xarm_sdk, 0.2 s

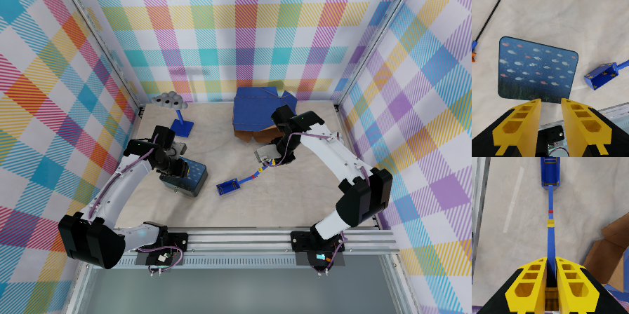R 270 -139 177, 4 24 -97, 93 36 12, 11. L 238 229 152, 21 -15 -96, -18 -98 11, 29. Camera -109 0 850, 51 1 -86, 0 -100 -2
right.set_servo_cartesian([270.0, -139.0, 176.7, 172.8, -11.9, 112.6])
right.set_gripper_position(95)
left.set_servo_cartesian([238.3, 229.2, 151.9, 173.4, -13.7, -9.1])
left.set_gripper_position(264)

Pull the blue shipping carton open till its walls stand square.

right.set_servo_cartesian([253.6, -135.5, 176.5, 179.2, -8.7, 121.3])
right.set_gripper_position(0)
left.set_servo_cartesian([278.0, 194.7, 166.1, 166.0, -21.7, -2.7])
left.set_gripper_position(269)
